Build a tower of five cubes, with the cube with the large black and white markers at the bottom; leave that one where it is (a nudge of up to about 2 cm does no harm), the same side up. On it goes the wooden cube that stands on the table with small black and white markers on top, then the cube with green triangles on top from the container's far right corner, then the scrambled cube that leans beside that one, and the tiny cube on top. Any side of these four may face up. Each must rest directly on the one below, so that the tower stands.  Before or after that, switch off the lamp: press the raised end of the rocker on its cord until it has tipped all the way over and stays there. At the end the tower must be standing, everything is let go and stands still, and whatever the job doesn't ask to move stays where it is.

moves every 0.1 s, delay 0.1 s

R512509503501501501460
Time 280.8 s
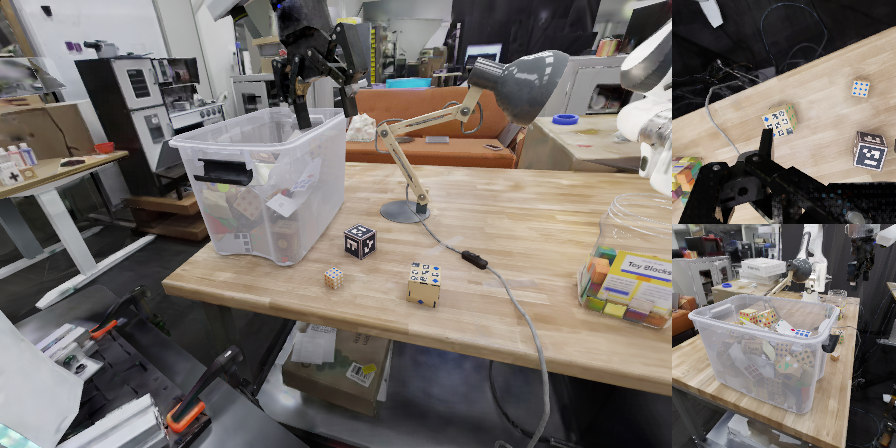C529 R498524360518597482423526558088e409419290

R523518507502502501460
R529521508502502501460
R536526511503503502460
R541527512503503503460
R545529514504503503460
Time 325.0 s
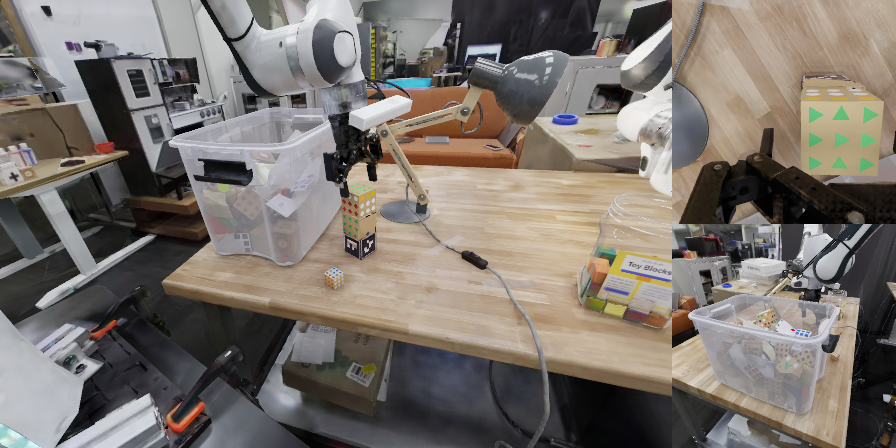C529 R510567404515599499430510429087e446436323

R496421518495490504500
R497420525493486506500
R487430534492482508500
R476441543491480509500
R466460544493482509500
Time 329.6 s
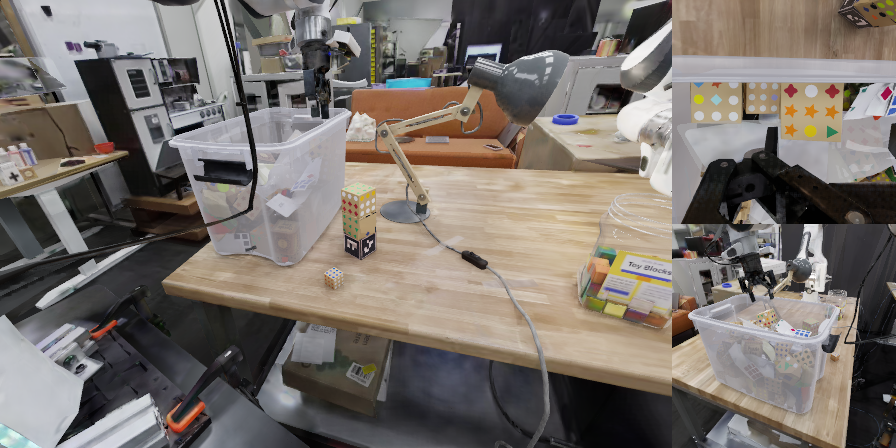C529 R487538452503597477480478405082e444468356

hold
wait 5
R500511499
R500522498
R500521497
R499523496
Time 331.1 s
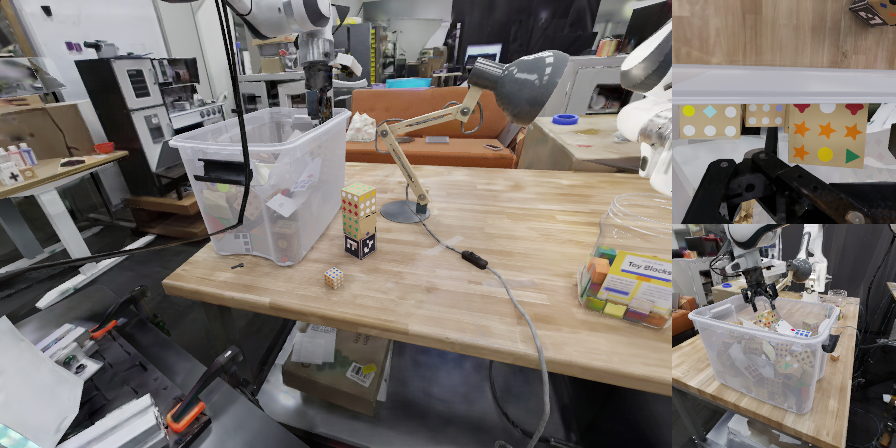C529 R487549451502597477481478404082e446467355

R499509498
R499508498
R499507499
R500506499
R500505499
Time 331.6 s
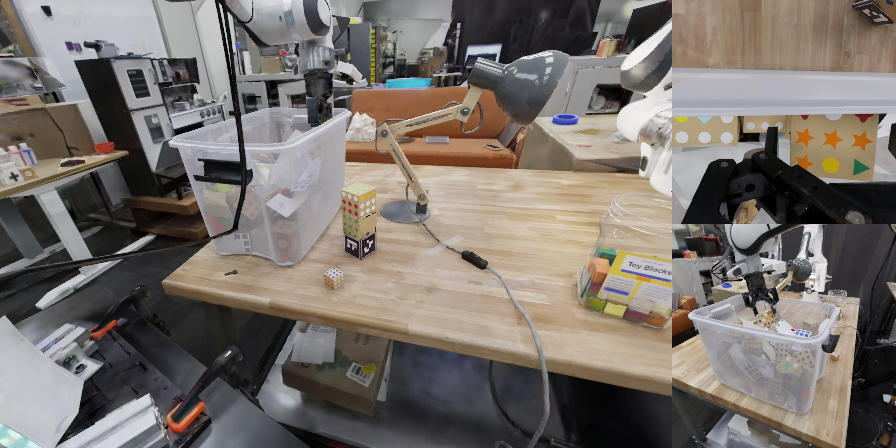C529 R487553450501597477481478404082e446467354

R500504499
R501502499
hold
hold
R500499500499501499460
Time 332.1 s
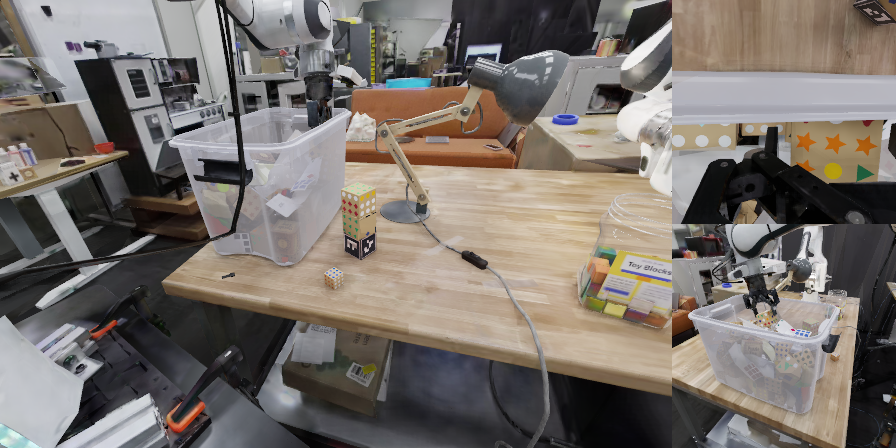C529 R487554450501597477481478404082e447467354

R500499500499501499460
R500499500499501499460
R500499500499501499460
R500499500499500499460
R500499500499500500460
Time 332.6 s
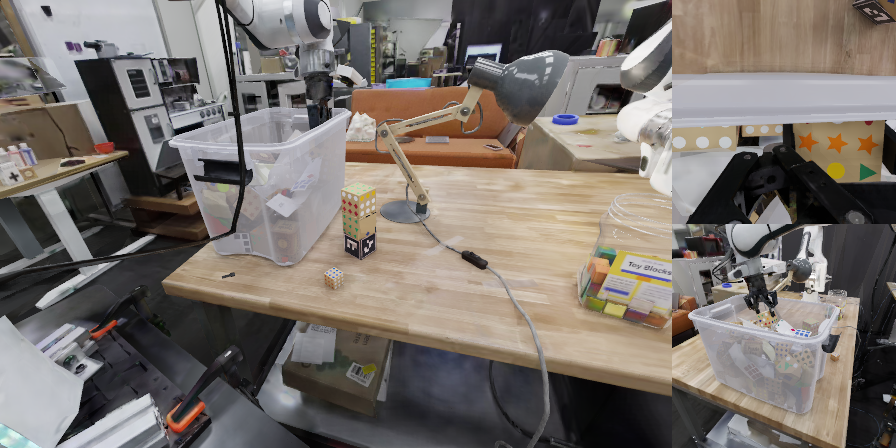C529 R487554450501597477480478405061e447467354

R500499500499500500460
R500499500499500500460
hold
hold
hold
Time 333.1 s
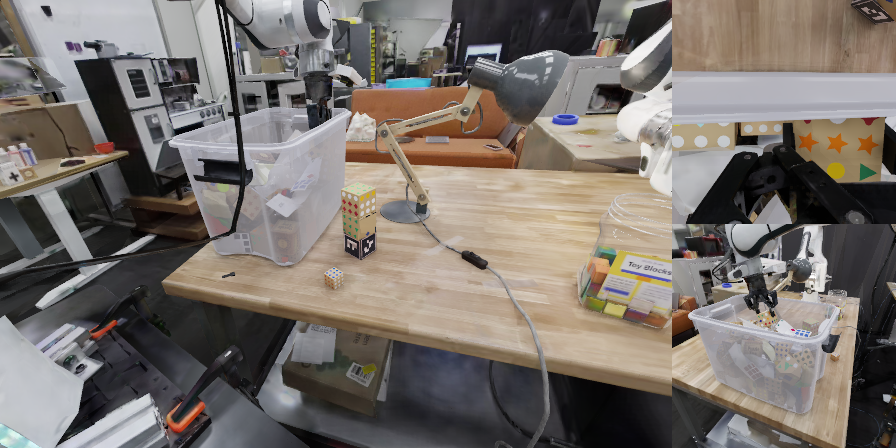C529 R486554449501597476480477405061e446467354

R502501502
R502501502
R502502502
R502503502
R501503501
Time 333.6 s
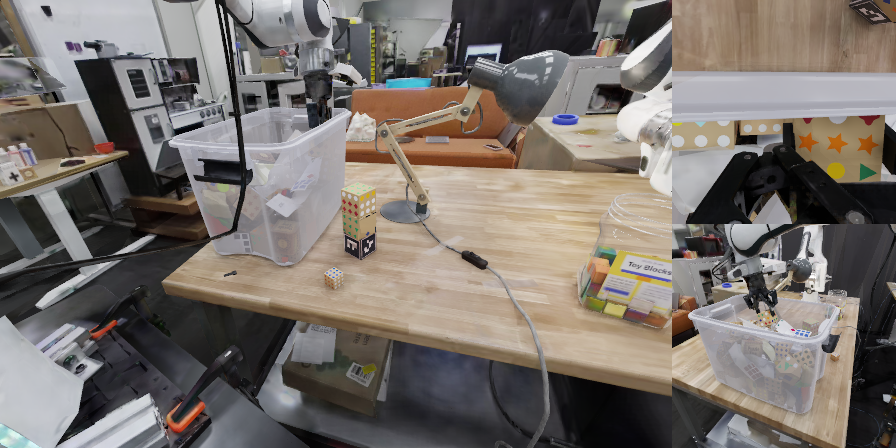C529 R487554449501597476479477405061e446467354

hold
hold
hold
hold
R498485502
R496472504
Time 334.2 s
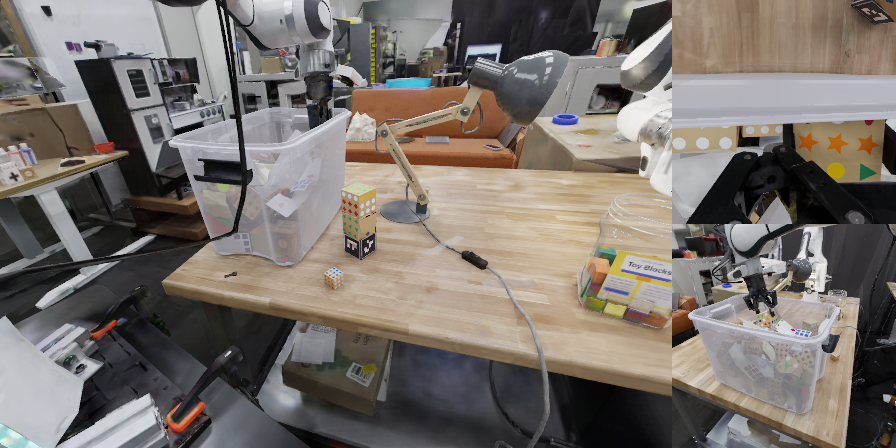C529 R487554450501597476479477405061e446468355

R491455502501501499490
R486445500502502498490
R477434491503506496490
R469427483504509495490
R472426468505512494490
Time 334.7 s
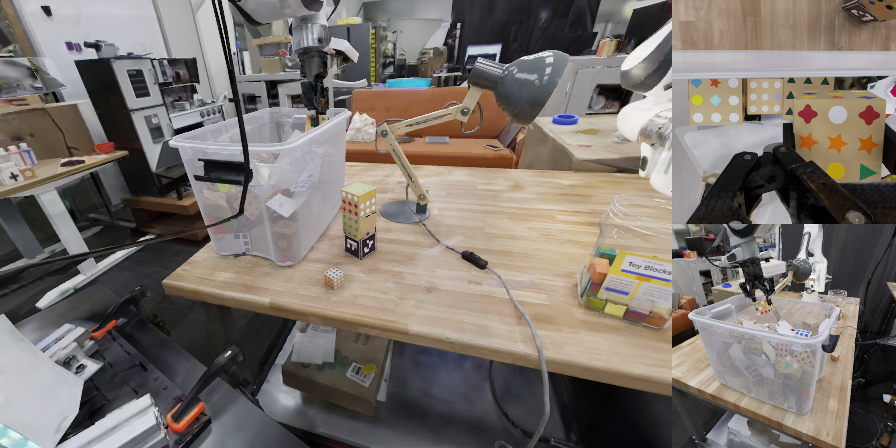C529 R485539452504598479476480405061e443463353

R478428455506515493490
R496449447506515493490
R512469445506513494490
R523487445506512496490
R519500456505509498490
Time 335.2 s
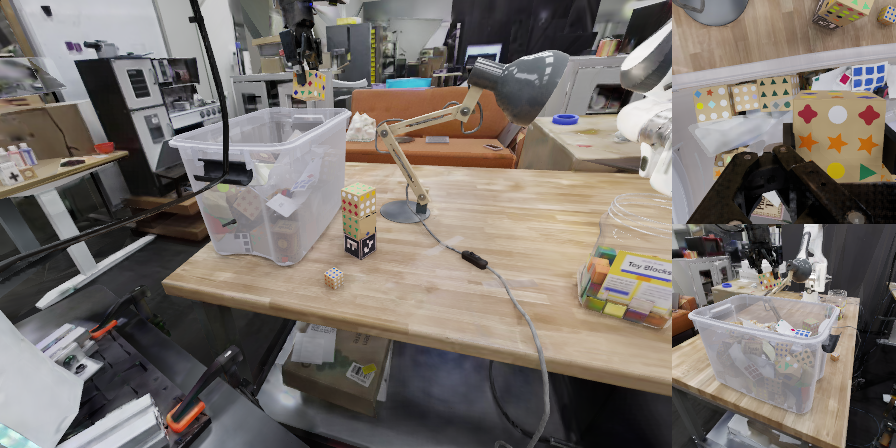C529 R485514440511598485459491409061e438442339

R521506460505508498490
R522508463505507498490
R526508463505508497490
R521506468505507498490
R520510467506507498490
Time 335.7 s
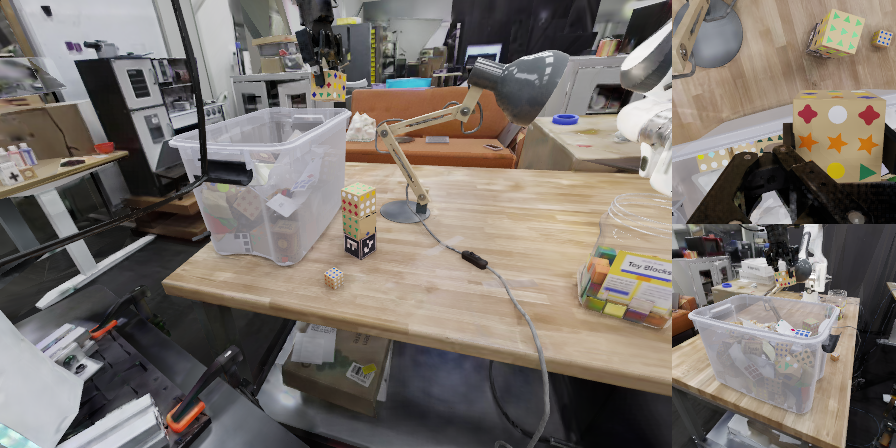C529 R497516429514598487451495413061e438436330

R520514466507507497490
R522518463507508497490
R516515467506507498490
R511521466506508498490
R506527467507509497490
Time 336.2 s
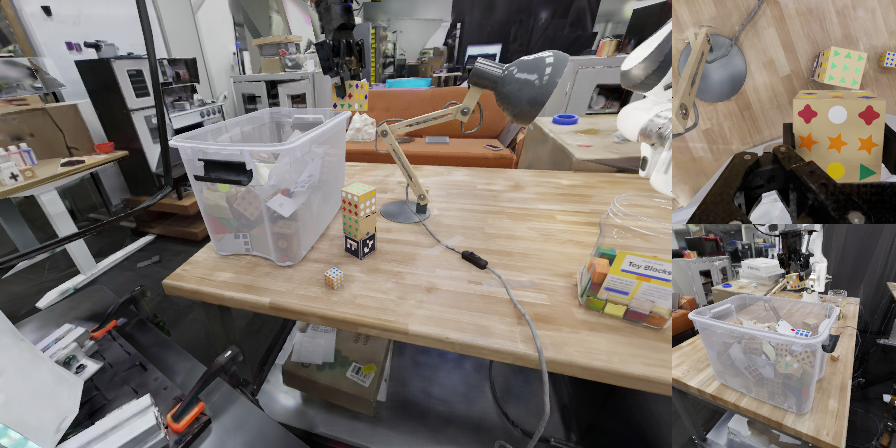C529 R507520421516598490445501416061e438433325

R505534465508510496490
R501528469507508497490
R498531469507508497490
R495533470507508497490
R493538469507508497490
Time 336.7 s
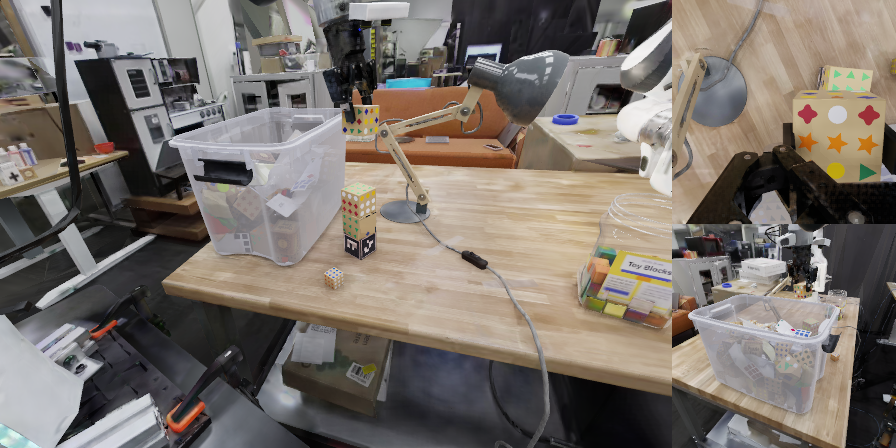C529 R511532414519598495438508422061e437431321

R492532472505507497490
R493532473505506497490
R494529477504505497490
R495527478504505497490
R496524480504504497490
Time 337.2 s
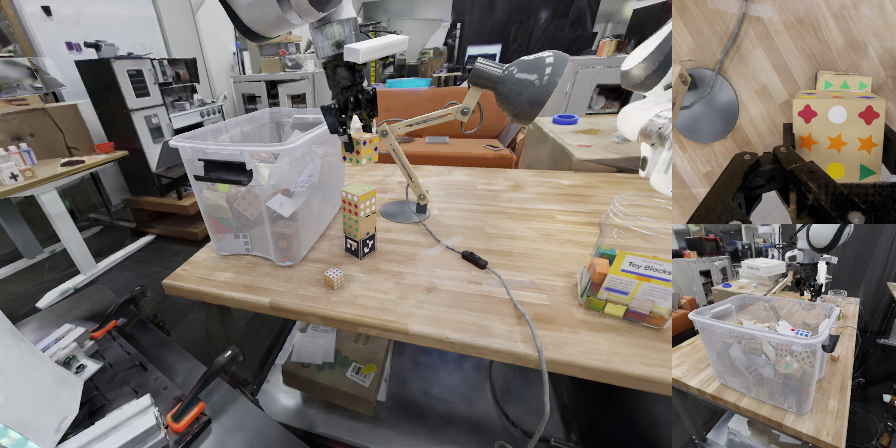C529 R511546407520598498433512427060e437430320

R497516484504503497490
R497514488503502498490
R497513491502502498490
R498513492
R498513493
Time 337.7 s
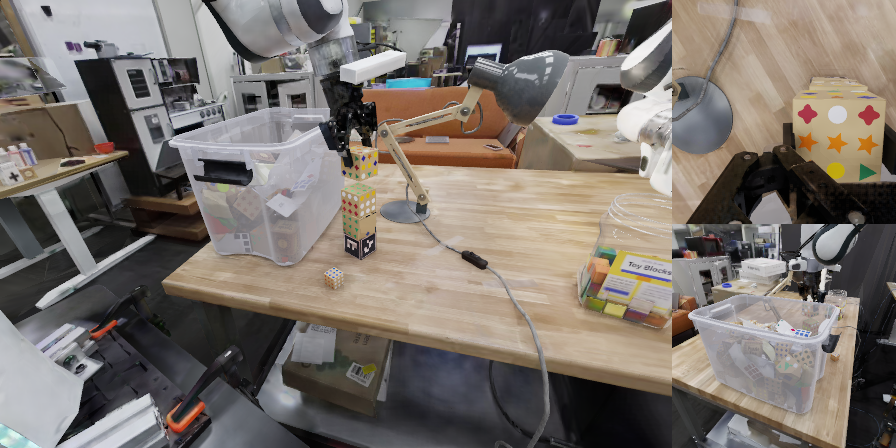C529 R510551405522598498432514428060e438430320

R498513494
R498512494
R498511495
R498511495
R498509495
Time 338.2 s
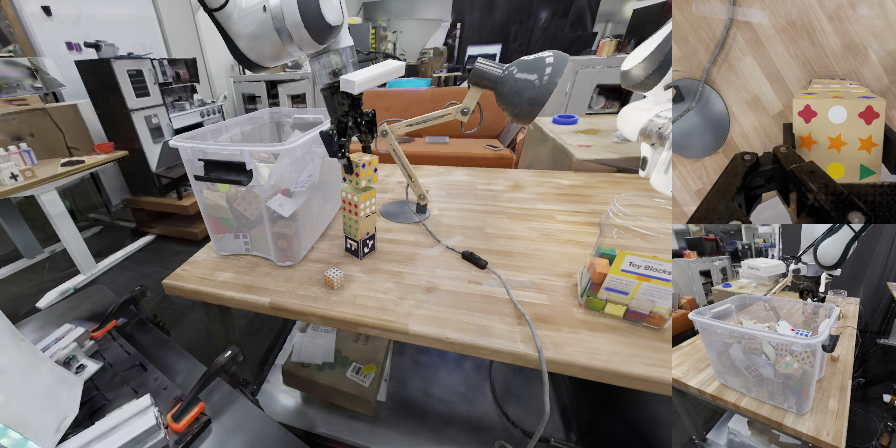C529 R510555405522598498431514429060e439431321

R498506495
R497504495
R497502495
R497502495
R497502495
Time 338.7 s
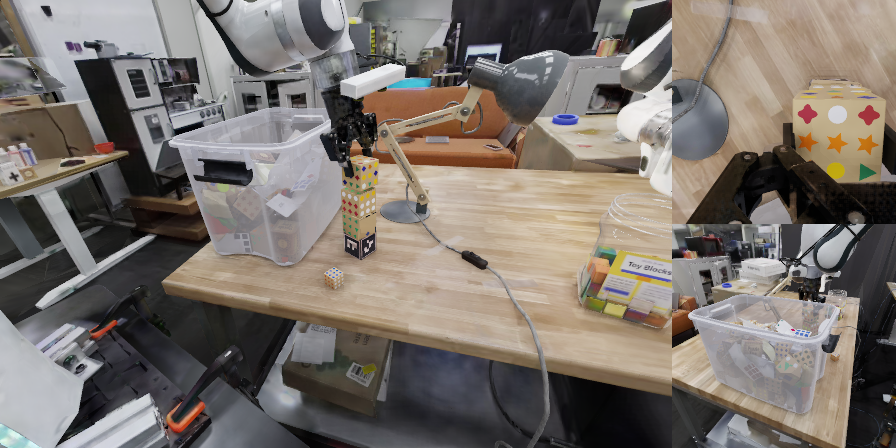C529 R510556405522598498431514429060e440432321

R497502495
R498500495
R498497496
R499496496
R500496497
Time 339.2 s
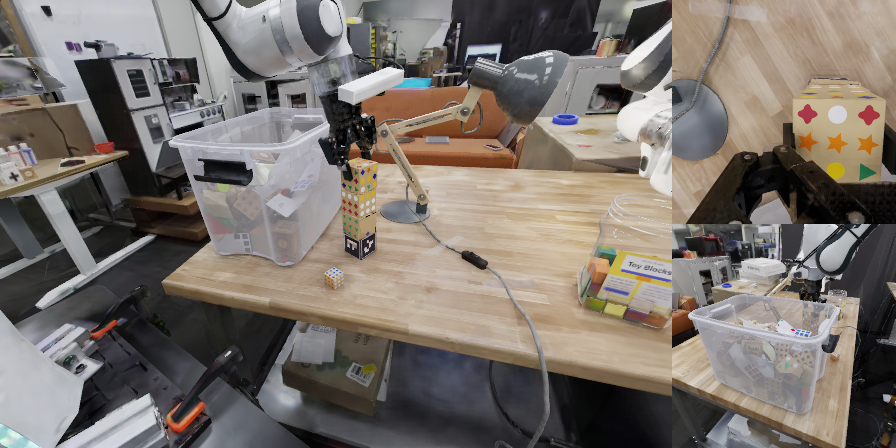C529 R510557404523597500431516429060e439431321

R500497498
hold
hold
hold
hold
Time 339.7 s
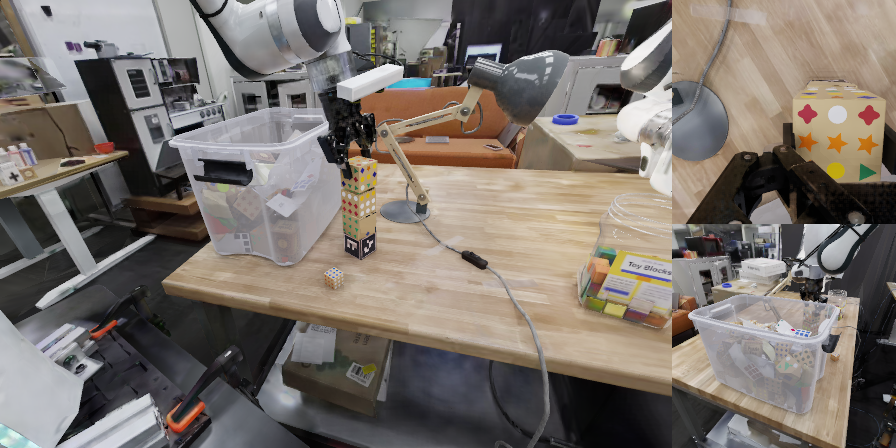C529 R510556403523597500431516430060e439431320

hold
R500501502
R500501502
R500501502
R500501502
R500501502
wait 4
R501503501
R501504501
R501505501
R501506502
R502504502
R502503502
R503502502501500500527
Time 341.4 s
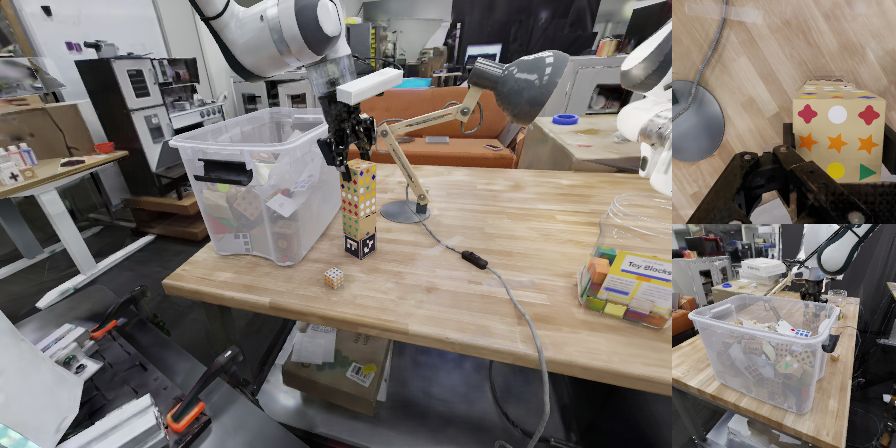C529 R509557403522597499431515429060e439431320

R503502502501500500527
R502502502501500500527
R502502503501500500522
R501502503500500500513
R501501502500500500505
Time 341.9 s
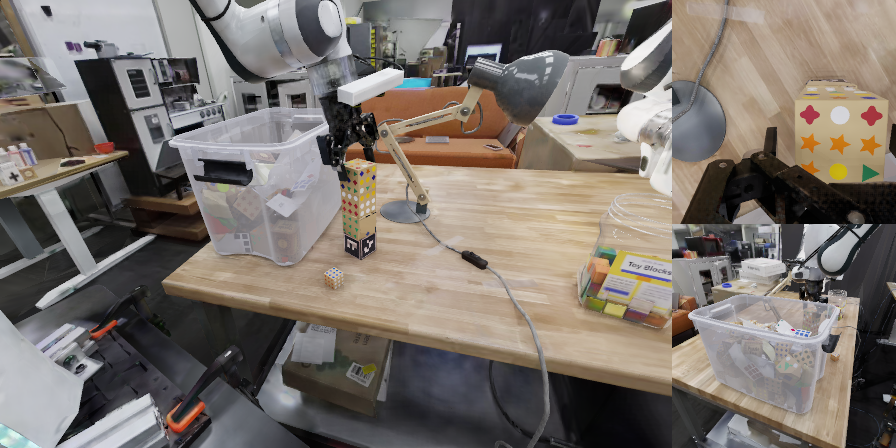C529 R510558403523597500431516430085e439431320

hold
hold
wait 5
R498486499
R496471499
R492459486501499503472
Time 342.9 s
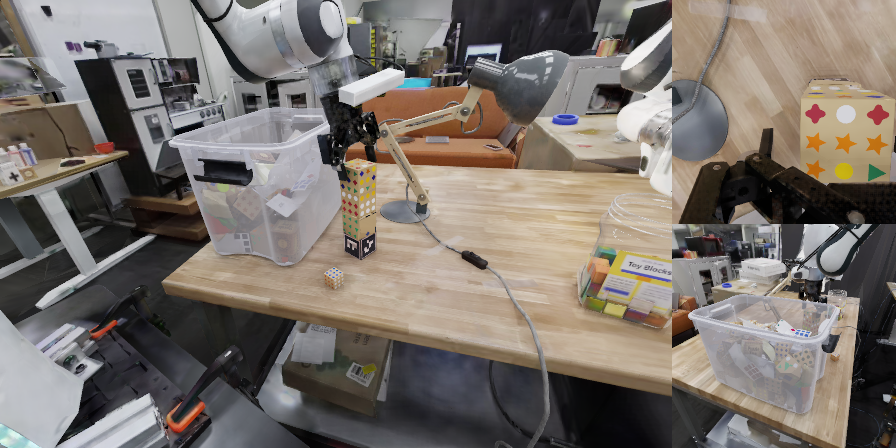C529 R510557404523597501431517430088e439431320

R487451470502499506472
R478459457502499508474
R471470447503499509483
R463483444502499509492
R460496445503498511500
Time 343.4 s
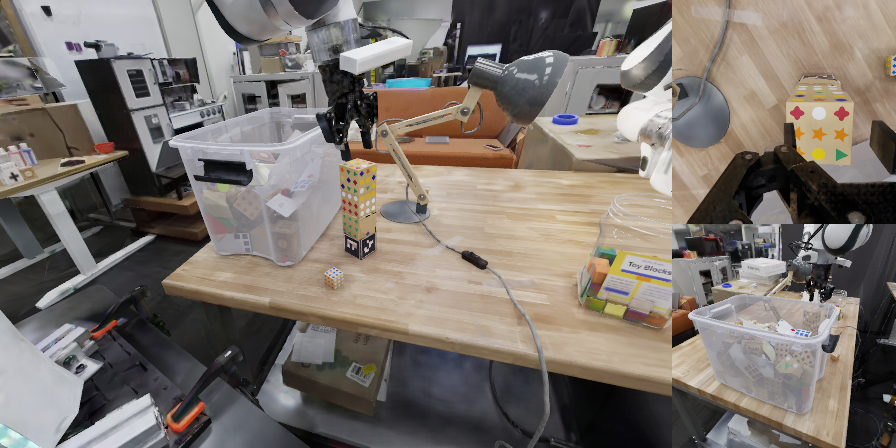C529 R508545397517598504430515430059e432426313

R459505446505498512500
R463509450505498513500
R473519456506498511500
R482528463505498510500
R488535468506498509500
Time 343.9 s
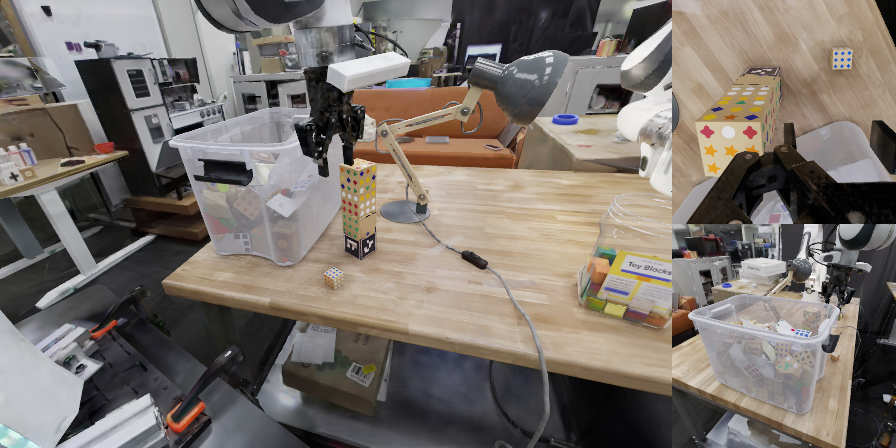C529 R498548382502600509429507430059e424422306

R494542475506499508500
R499546479506499508500
R503548482505499508500
R505549485505499508500
R506550486506499508500
